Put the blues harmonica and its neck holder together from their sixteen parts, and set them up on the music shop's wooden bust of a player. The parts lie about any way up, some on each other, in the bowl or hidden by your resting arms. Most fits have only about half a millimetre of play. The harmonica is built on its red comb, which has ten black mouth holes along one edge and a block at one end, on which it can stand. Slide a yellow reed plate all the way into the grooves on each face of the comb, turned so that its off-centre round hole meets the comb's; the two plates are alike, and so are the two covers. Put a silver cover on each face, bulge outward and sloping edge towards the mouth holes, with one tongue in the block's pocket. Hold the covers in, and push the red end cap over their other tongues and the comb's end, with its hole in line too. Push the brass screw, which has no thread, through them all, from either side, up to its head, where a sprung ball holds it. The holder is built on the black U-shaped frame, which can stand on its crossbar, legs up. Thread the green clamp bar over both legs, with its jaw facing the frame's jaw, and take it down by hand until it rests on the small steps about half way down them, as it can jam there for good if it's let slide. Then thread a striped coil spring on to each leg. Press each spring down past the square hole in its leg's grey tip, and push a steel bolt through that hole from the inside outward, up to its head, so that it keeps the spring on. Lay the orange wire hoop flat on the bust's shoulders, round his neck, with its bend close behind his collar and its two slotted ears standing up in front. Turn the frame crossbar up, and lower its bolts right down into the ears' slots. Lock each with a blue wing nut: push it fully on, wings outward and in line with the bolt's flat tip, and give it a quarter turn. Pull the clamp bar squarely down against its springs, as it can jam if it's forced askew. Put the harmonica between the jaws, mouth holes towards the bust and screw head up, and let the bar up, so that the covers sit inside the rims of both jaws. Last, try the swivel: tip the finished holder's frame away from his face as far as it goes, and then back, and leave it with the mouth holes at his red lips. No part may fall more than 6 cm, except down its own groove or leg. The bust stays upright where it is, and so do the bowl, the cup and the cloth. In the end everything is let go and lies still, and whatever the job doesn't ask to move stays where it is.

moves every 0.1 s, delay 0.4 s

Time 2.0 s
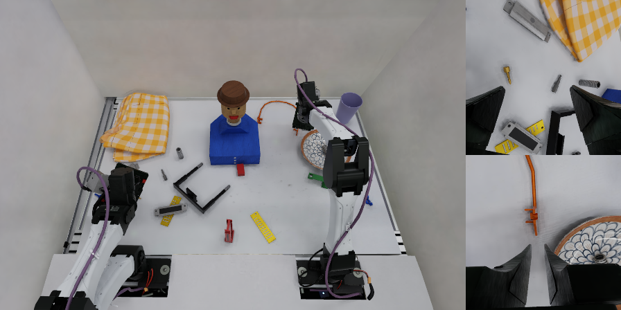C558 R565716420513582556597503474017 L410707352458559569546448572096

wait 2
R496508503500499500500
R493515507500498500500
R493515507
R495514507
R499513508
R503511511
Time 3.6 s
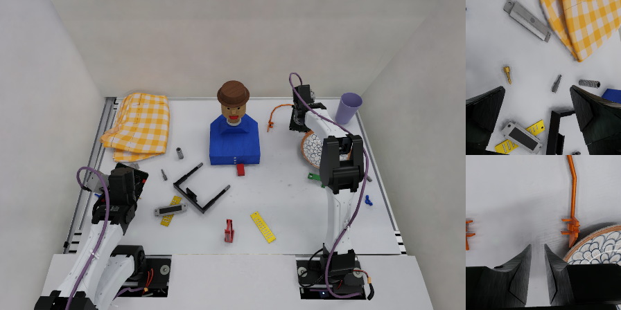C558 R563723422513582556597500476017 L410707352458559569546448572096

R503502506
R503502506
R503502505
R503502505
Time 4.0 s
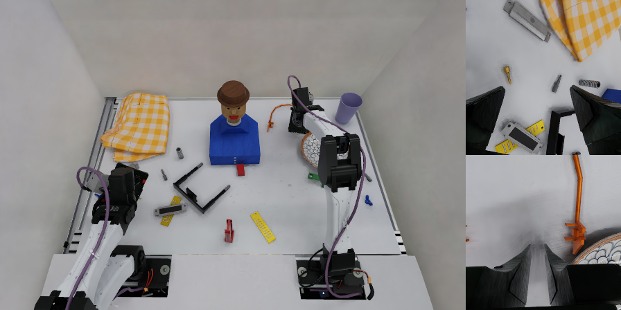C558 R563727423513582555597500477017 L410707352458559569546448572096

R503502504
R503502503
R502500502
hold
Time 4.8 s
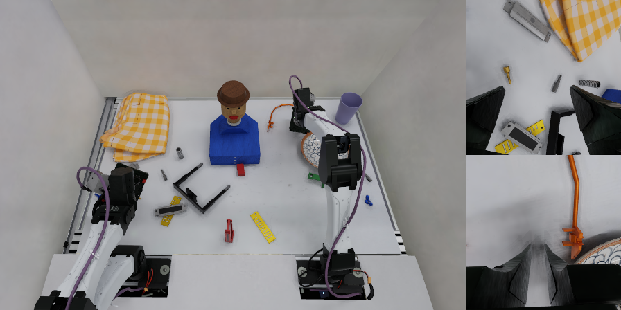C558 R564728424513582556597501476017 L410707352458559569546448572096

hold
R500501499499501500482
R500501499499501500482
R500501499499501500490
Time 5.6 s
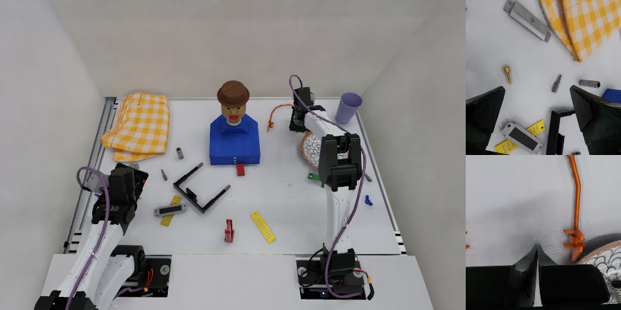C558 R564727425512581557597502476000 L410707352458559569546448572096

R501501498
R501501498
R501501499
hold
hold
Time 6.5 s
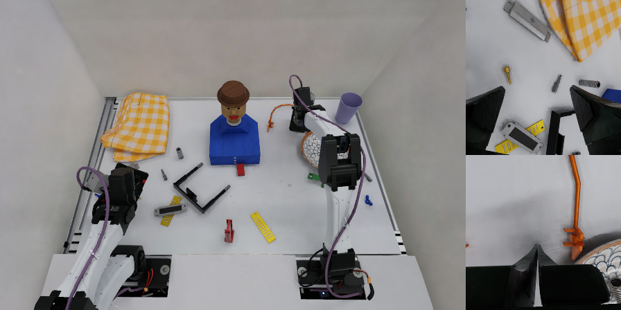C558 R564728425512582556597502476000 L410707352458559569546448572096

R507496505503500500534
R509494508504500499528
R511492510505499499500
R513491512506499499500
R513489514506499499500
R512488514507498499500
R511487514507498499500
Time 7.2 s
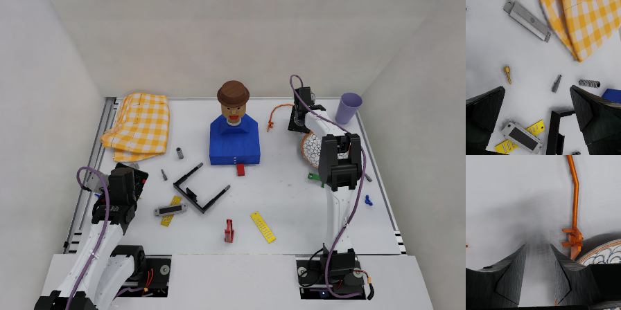C558 R565728425513582556597502475033 L410707352458559569546448572096

R511487514507497499500
R511487514507497499500
R511486515507497499500
R510484515508497499500
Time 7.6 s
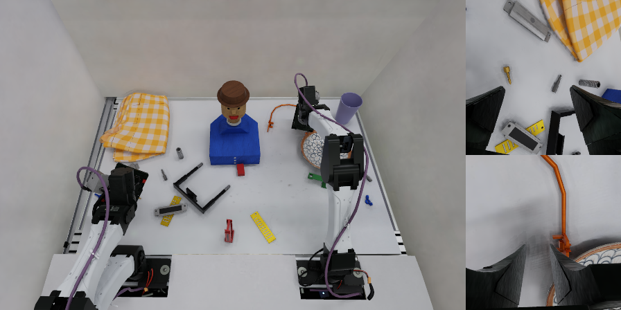C558 R569726427514580558596502474033 L410707352458559569546448572096

R509483516508497499500
R510484515508496499500
R510484515508496499500
R511483515508496499500
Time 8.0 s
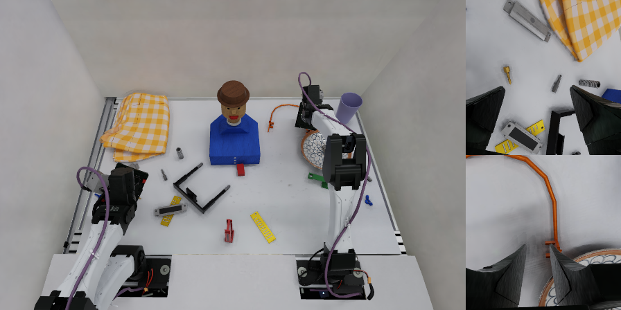C558 R573725429515578560596501473033 L410707352458559569546448572096

R512481516509497499500
R513480516509497499500
R509481515508497499500
R505483512507497499500
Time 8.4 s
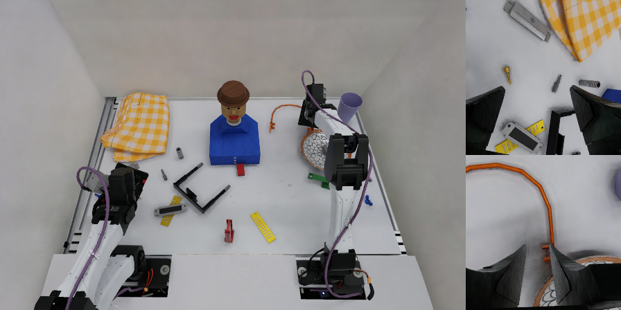C558 R576724431516576563597501474033 L410707352458559569546448572096

R501485510506497499500
R499488508505496499500
R499488507505497500500
R499488507505497500500
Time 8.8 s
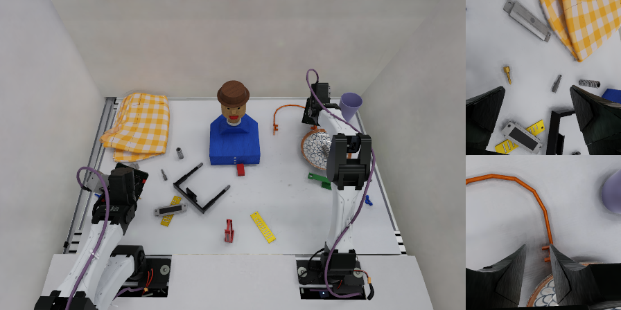C558 R580722433517574565596501474033 L410707352458559569546448572096

R499489506505497500500
R499491504503498500500
R500493502
R501495499
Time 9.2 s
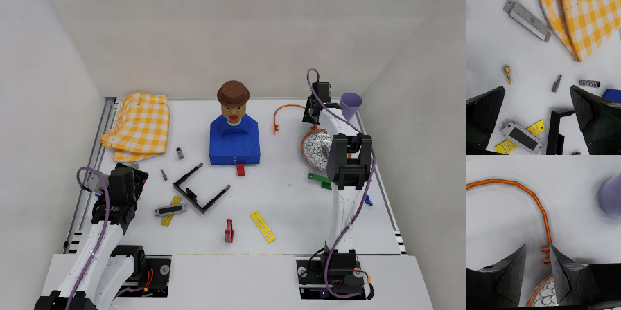C558 R580721434517573566597501475033 L410707352458559569546448572096

R501495499
R501495499
R500495499
R500495499
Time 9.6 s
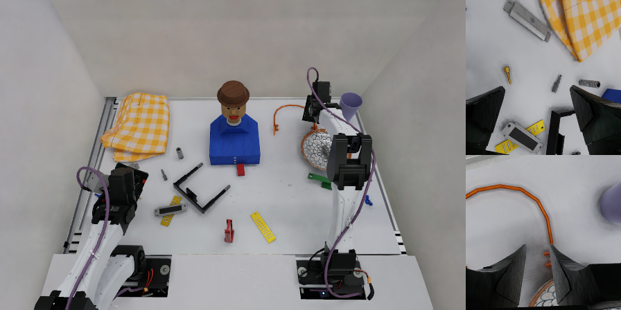C558 R579720435515571569597502477033 L410707352458559569546448572096

R500495499
R500496499
R500498499
hold
R500503498
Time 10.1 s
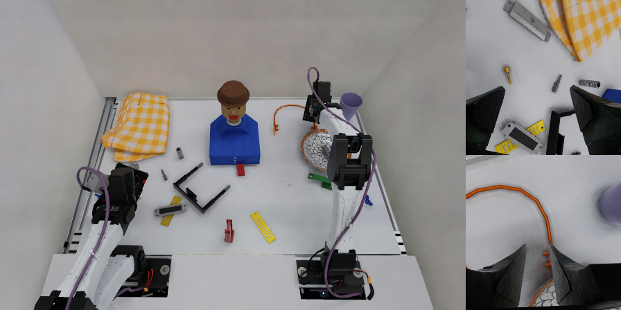C558 R580720435515571569597502477033 L410707352458559569546448572096

R500503498
R500503498
R500503499
R500503499
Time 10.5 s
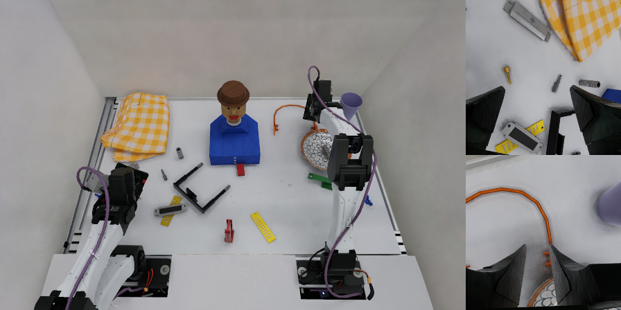C558 R580718436515570570597502477033 L410707352458559569546448572096

R500503499
R500503499
R500503499
R500502499
hold
R494493499500499500493
R488485499500499500493
R472479495502495500494
R458472493504492499500
R437471487507488499500
R424478479507484499500
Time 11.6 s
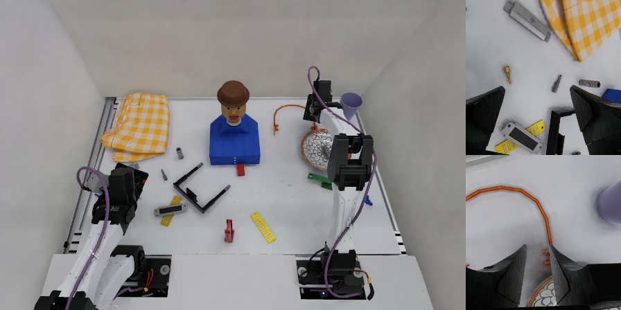C558 R580718435515571569597502477029 L410707352458559569546448572096

R423495473507483499500
R428508473507484499500
R440517475508486499500
R449519478508487500500
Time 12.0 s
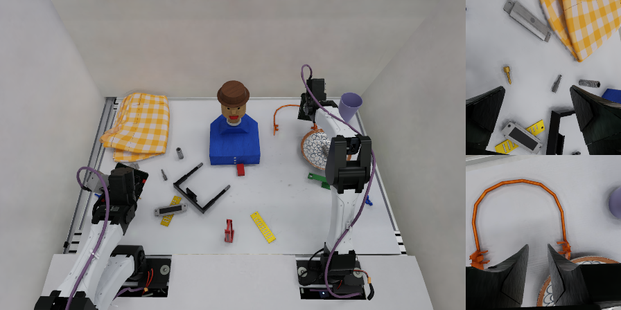C558 R568713432510570570599502484026 L410707352458559569546448572096

R467509490509491500500
R482497501509495500500
R492487509509498501500
R495487508507499501500
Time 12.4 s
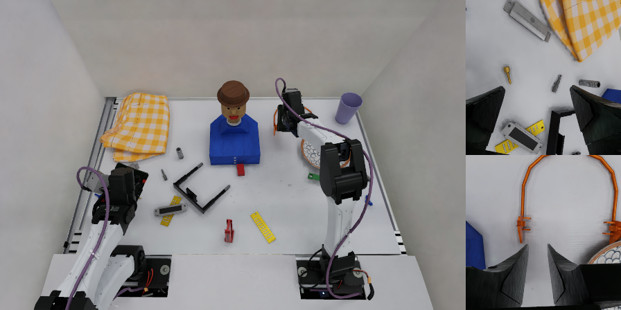C558 R547717420498570572600502501026 L410707352458559569546448572096

R496491505505499500500
R497494504504499500500
R497496502503499500500
R498498501
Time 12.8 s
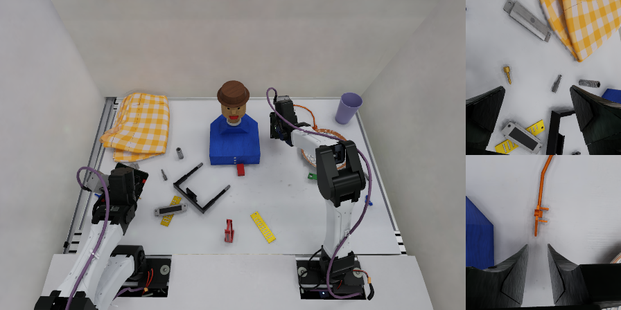C558 R541720418494567574600502506026 L410707352458559569546448572096

hold
R498500499
R498501499
R499501498
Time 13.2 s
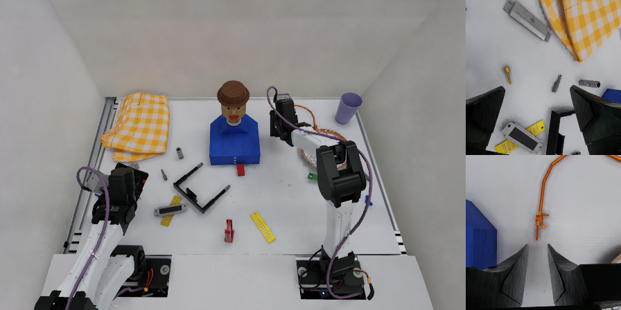C558 R541718420493564576600502507026 L410707352458559569546448572096

hold
hold
hold
R501505503
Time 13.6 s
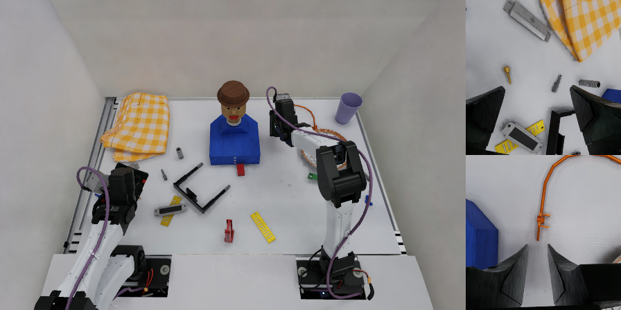C558 R540718420493564577600502507026 L410707352458559569546448572096

R500509505499500498500
R502513509
R503518512499501499500
R502522514
R502527517
R502528518
R502525520
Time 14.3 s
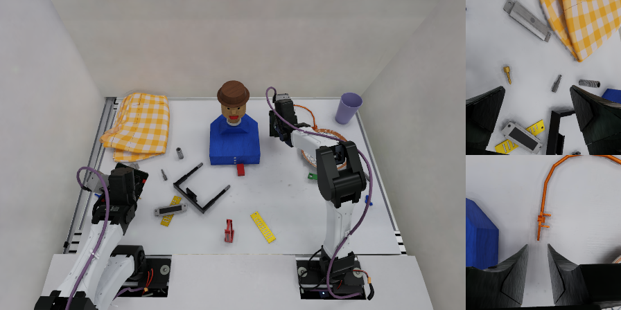C558 R540718420493564577600502508026 L410707352458559569546448572096

R502518517
R502512515
R502508512
R502508511
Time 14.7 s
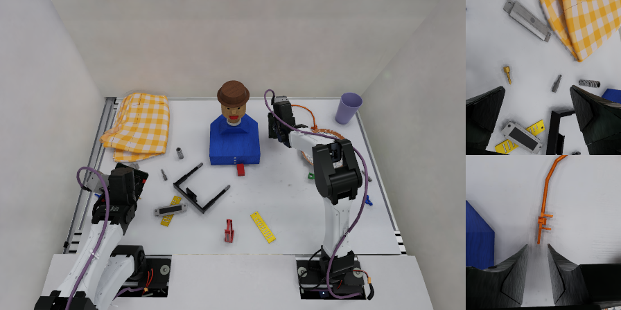C558 R540723421493565576600501508026 L410707352458559569546448572096

R502509511
R503509510
R503509508
R504508504
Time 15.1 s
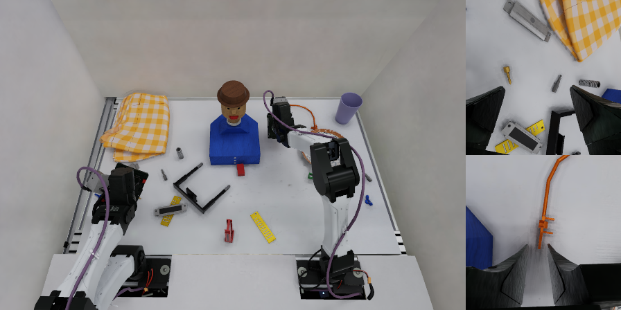C558 R539725422493564576600501508026 L410707352458559569546448572096

R503504502
R501499501
R499498501
R499498500
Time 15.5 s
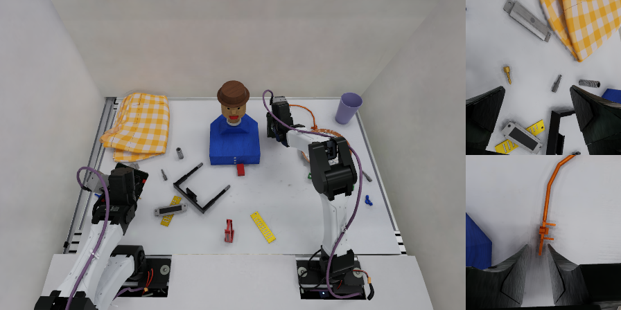C558 R539727425493564576600501508026 L410707352458559569546448572096

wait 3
R499499499500500500473
R499499499500500500473
R499499500500500500484
hold
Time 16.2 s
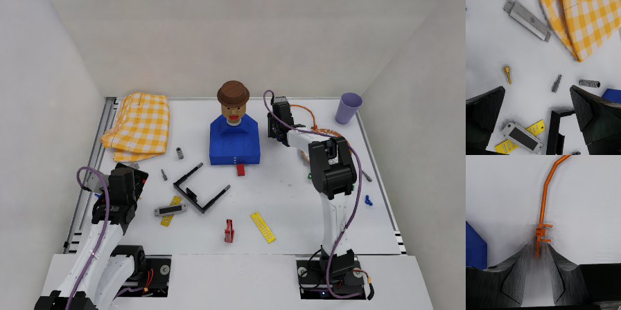C558 R540727425494564576600501507026 L410707352458559569546448572096

hold
hold
hold
hold
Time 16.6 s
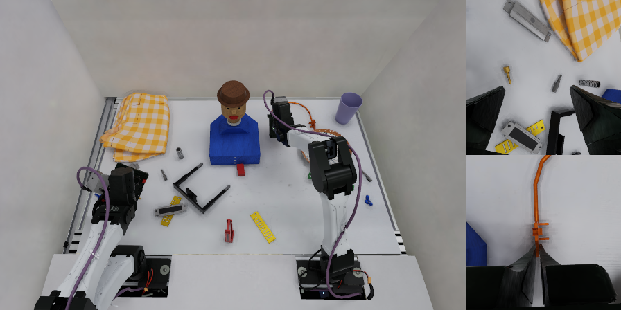C558 R540727425494564576600501507004 L410707352458559569546448572096

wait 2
R501495499
R502489499
R503482499
R503475498
R503469498
R504463498
R504457498
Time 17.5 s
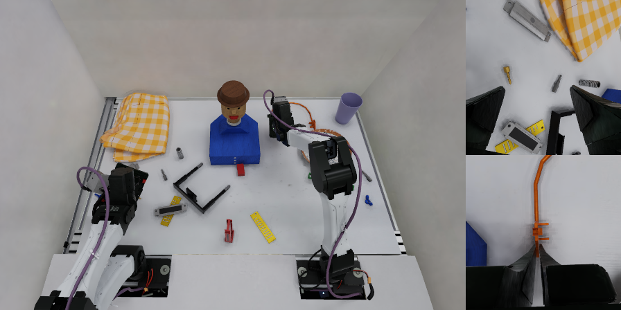C558 R540727425494565576600501507004 L410707352458559569546448572096

R504453500504500501496
R504460500504500501496
R503469500504500501496
R503478499
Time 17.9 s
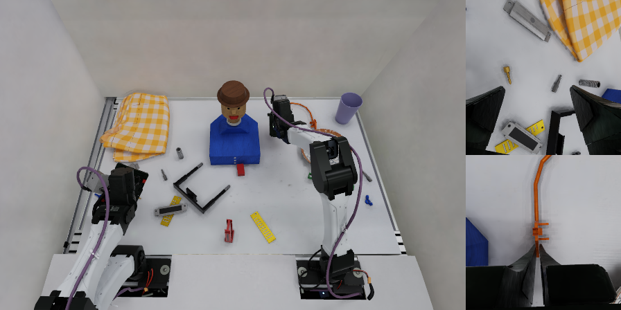C558 R541724424495567574600500507004 L410707352458559569546448572096

R502483499
R502483499
R502483500
R502483501
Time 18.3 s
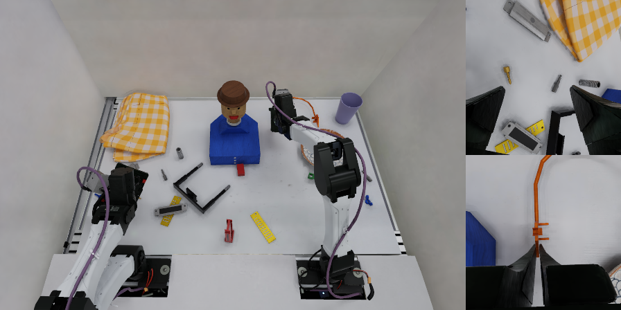C558 R541718425494566575600500507004 L410707352458559569546448572096

R502486501
R501494500
hold
R499507499
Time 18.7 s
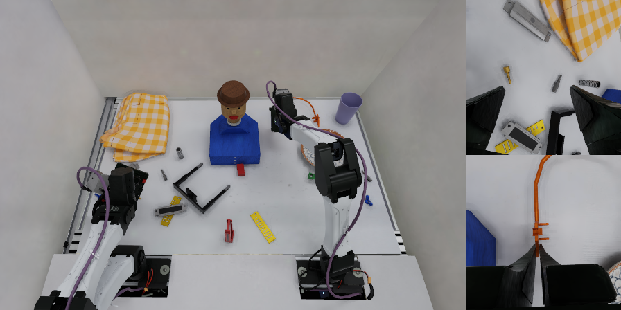C558 R541716424495566575600501507004 L410707352458559569546448572096

R499507499
R499507499
R499507499
R499507499
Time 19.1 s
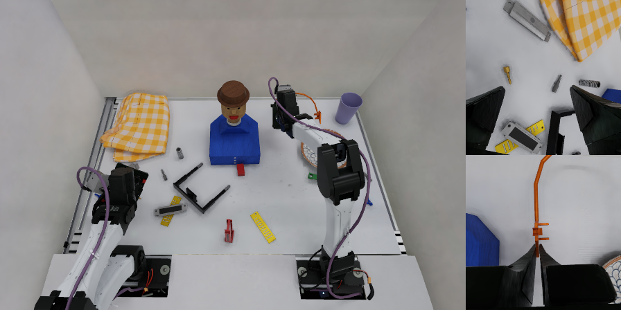C558 R542712425494563577600501506004 L410707352458559569546448572096

R499507499
R499506499
R499506499
R500506499
R500506499
R501506499
R500506499
R501506499
R500506499
R500505500
R500503500
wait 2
R500498501
R500498501
R494478503505502502496
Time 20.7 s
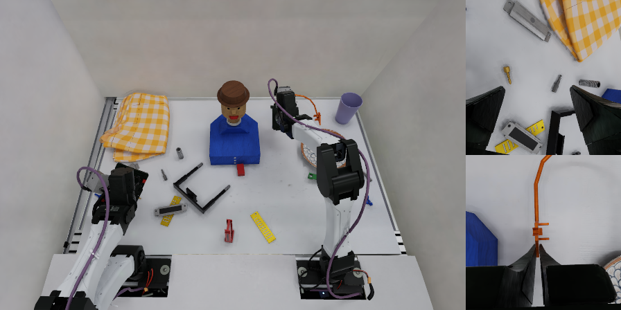C558 R542714424494564576600501507004 L410707352458559569546448572096

R489458505509503503496
R486436506514506505496
R484414507519508507496
R486415508518507507496
R491423509517506507496
R492419507518508507496
R490415503519509508496
R490425502516508507496
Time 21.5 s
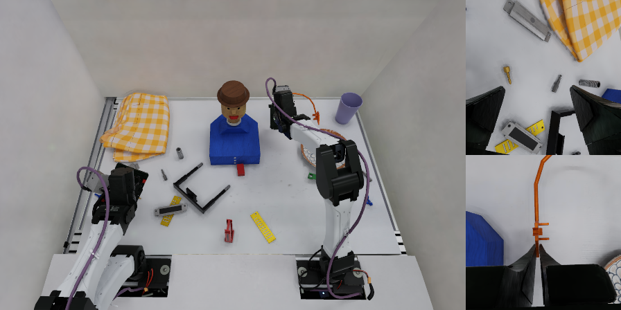C558 R539709424495561579600502505004 L410707352458559569546448572096

R484410499520507509496
R490422500517507508496
R489414497519508509496
R492427499516507508496
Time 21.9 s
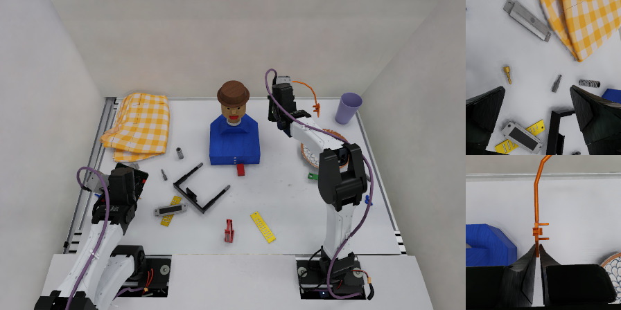C558 R536697426496553585600505502004 L410707352458559569546448572096

R485419493518507510496
R489429494516506509496
R483418489518506510496
R488427492516505509496
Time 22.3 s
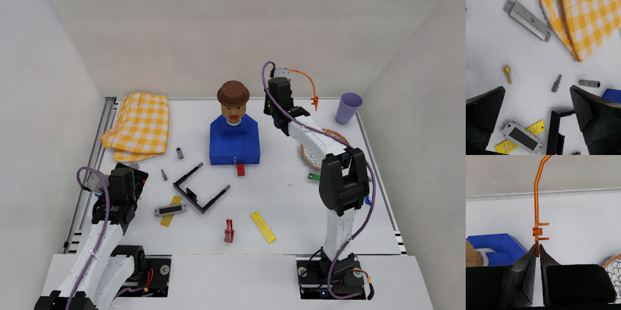C558 R532684425497544590600508500004 L410707352458559569546448572096

R480420486518505511496
R472416479519505512496
R478426482517505511496
R475428479516504511496
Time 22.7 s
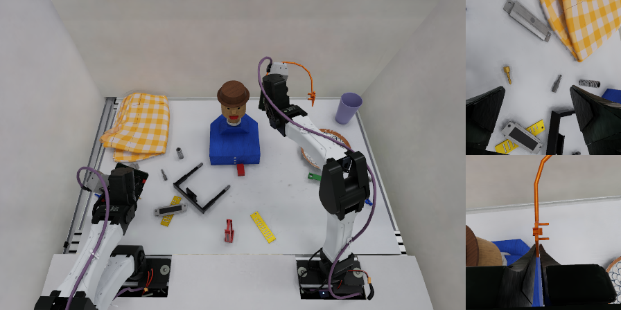C558 R526675424497537593599512499004 L410707352458559569546448572096

R479434479514504511496
R477437476513505511496
R483443480512504510496
R480446477511503510496
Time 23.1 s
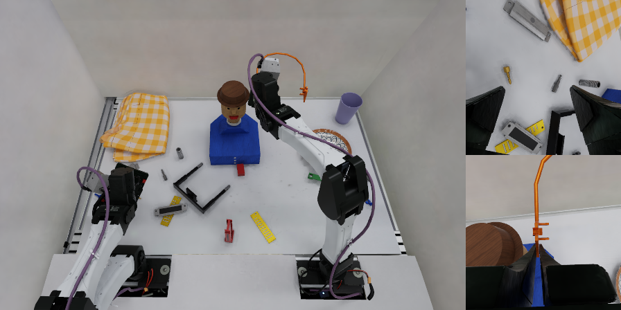C558 R516664420495528596599516501004 L410707352458559569546448572096

R479450475509503510496
R468451469509501510496
R475454474508501509496
R478466474506501506496
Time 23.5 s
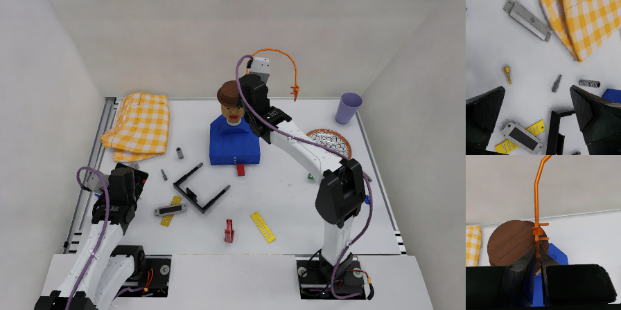C558 R509658416495522597598518500004 L410707352458559569546448572096

R483476477504503503496
R478482474503504502496
R473492471501503499496
R471502471499502497496
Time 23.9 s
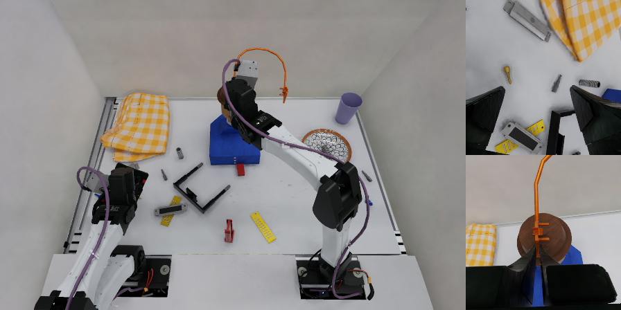C558 R497654409491518598598521505004 L410707352458559569546448572096

R474514475497503493496
R487514485497504494496
R488518486497505492496
R489518484498504491496
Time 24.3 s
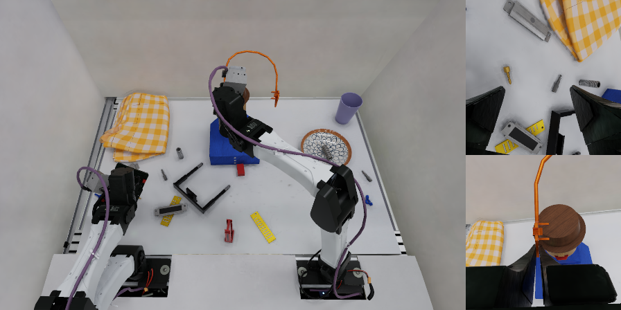C558 R489652401491516598598520506004 L410707352458559569546448572096

R485522480498504489496
R488517483498503491496
R493518501498503491496
R499516521499504492496
